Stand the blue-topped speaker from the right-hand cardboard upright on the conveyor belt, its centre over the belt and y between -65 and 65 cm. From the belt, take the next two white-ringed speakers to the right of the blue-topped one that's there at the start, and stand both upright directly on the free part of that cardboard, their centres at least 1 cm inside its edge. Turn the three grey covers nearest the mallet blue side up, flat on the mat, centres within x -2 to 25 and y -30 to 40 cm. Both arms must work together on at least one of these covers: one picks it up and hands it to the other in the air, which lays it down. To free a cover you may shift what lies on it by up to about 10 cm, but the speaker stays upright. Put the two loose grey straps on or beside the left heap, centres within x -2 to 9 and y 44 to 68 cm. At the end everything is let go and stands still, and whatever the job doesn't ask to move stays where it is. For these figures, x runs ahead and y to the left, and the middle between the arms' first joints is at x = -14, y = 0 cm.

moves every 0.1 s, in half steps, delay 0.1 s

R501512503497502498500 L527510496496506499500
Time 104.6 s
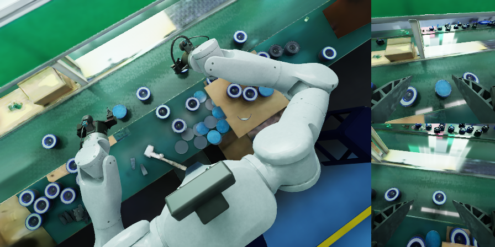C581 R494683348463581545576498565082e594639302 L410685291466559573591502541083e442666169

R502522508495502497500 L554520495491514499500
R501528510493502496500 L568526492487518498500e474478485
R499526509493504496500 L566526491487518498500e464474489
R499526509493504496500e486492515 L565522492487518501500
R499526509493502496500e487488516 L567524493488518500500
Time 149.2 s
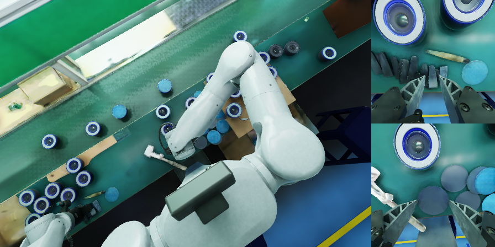C581 R494723259500600500590500543065e542631315 L390725188500600500584500555029e420598151

hold
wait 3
R498490499496500509500 L500472500
R498480499491498518500 L500444500503502499500
R502476504490500520500 L503434514516510498500
R503476507490500520500 L511436524527518496500
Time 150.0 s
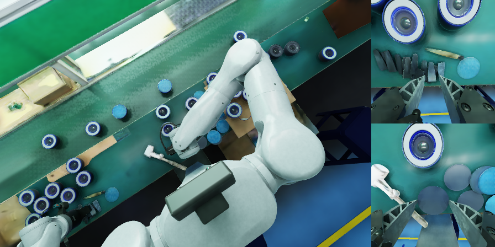C581 R494721258492600496590509544065e547630316 L392719188501600503585498553030e422594149

R500476507489500521500 L524450533529520495540
R500476512489500521500 L531462540529520495540
R497478515490500520500 L543474547528520494539
R496478517490500520500 L543480547528520494520
R496478517490500520500 L545484551530522494509
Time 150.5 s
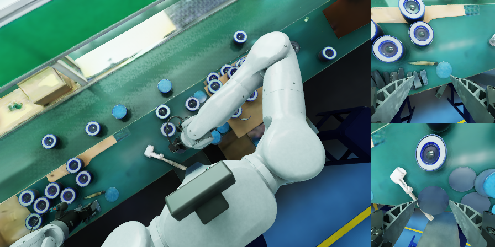C581 R492714259473595485585531543065e564625318 L400708198509596528592482533077e428586146

R495480518490502520500 L543486547529522495500
R495480518490502520500 L545486548528520494500
R495482518490500520500 L545486551529520493500
R494482520490500520500 L545486551530522494500
R496482521490500520500e560494477 L545486551530522494500
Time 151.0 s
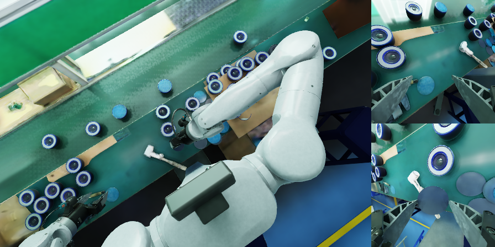C581 R490708261455585473575553540065e581622315 L413704212523583552595470505082e428587146

R495482523490502520500e557496475 L544486550529520493500e481516511
R496484521488502518500 L544488550529520493500e478520515
R494484520488500518500 L546488550528522494500
R493484522490500520500 L545488551528522494500
R493484522490500520500 L545488551530522494500
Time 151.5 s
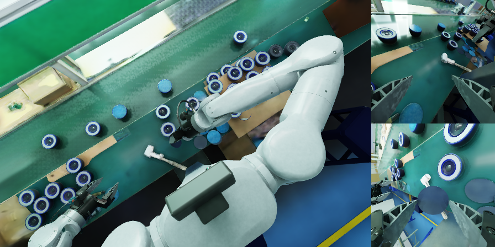C581 R487703264442573464564568534065e591620311 L424700224537567564592467481082e424592148

R494486520490502520500 L543488552530522494500
R494486520490502520500 L545488551529520493500
R495486518490500520500 L544486553530520494500
R495486518491498518500 L545486551530522494500
R493486517491498518500 L545486551529522493500
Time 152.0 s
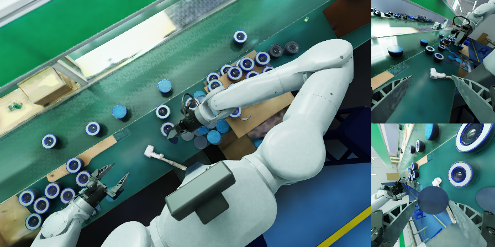C581 R485697268429555456548584526065e595620308 L437696238556543571583472452082e418603153

R491484518490500520500 L544486553529522493500
R492486516490500520500 L544486553530522494500
R491488513490498520500 L544486553532522495500
R490486512488498518500 L546486554530522494500
R487486508488498518500 L546486554529522495500
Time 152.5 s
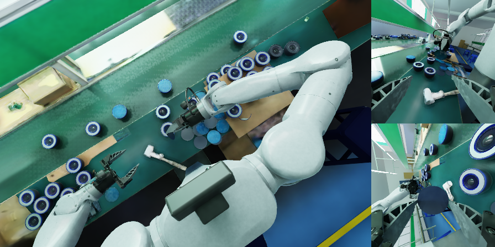C581 R482693272421537451533593518065e595621308 L447692249570523568571481433082e413615160

R486486507490498520500 L546486554530522494500
R483490503490498520500 L548488551530522494500
R481492500490498520500 L550490552530520494500
R481498492491498518500 L549492546521514497500
R485502490490498515500 L542496537510506499500e507538519
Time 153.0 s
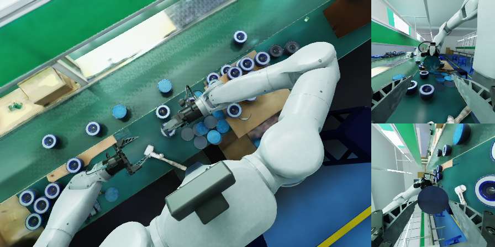C581 R478688273417517447515599509065e590625310 L460690260582503557557497418082e410628172

R489504488492498512500 L534496529506502499500e507530507
R493506493497498505500 L521498516
R494504494497498505500 L518498512
R493500496496500507500e496518495 L517498514
R494502494497500505500e496518495 L519496515
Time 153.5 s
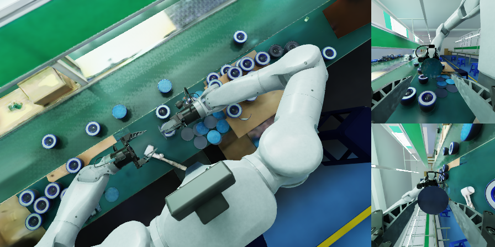C581 R475688271416507446506600504065e585630311 L466690266583501555555500417082e411633175

R497502493497498505500 L516498513
R496502495 L512498510
R495502497498500503500 L511498509
R497502498 L511498509
R498504496498500503500 L511498509
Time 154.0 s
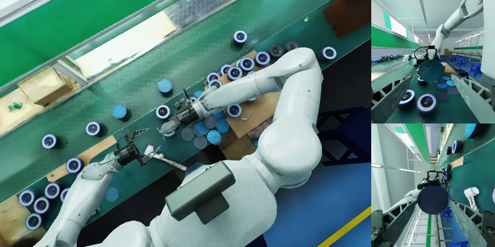C581 R474688270416502445502600501065e584633310 L470689268583501555555500417082e411635176

R497500498 L511498509
L506498506e507510497
L502498504e505510496
hold
hold
